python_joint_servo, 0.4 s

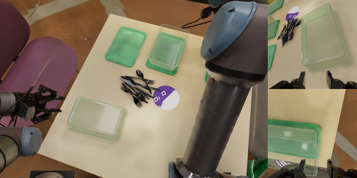R joints 78 -47 71 -98 -125 101, 659 -469 90, -36 -52 -78, 92 -35 -18, 46. L joints 89 -99 156 -166 -124 292, 317 283 93, 28 -55 -79, -81 31 -50, 45. Camera 67 -5 769, 42 -1 -91, -1 -100 0
right.servo_j([1.354, -0.820, 1.247, -1.710, -2.190, 1.761])
right.gripper.move(0.046)
left.servo_j([1.556, -1.729, 2.720, -2.903, -2.156, 5.094])
left.gripper.move(0.045)

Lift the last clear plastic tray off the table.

right.servo_j([1.358, -0.831, 1.237, -1.696, -2.187, 1.765])
left.gripper.move(0.046)
